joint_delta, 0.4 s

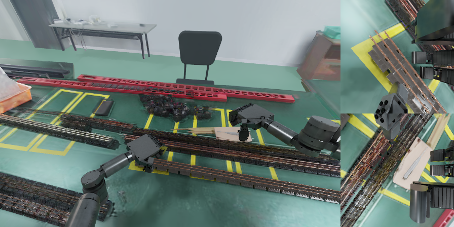R joints -63 53 -143 95 152 24 62, 590 -335 126, 0 1 -100, -99 16 0, 78, tips -59 -48 147, -81 -137 145, -57 -156 143, -6 -90 64. L joints -88 -114 -105 77 -68 -53 -60, 490 87 30, -6 2 -100, 94 -34 -7, 32, tips -59 87 125, -64 135 125, -30 131 118, -11 105 32. Torso joints 16. Base. Camera 57 1 697, 75 0 -66, 0 -100 0

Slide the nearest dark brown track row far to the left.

R500500500500500500500502t500500500i500501500m500501500r500500500 L498571453545471419442468t500500500i500501500m500500500r500500500 B500500498
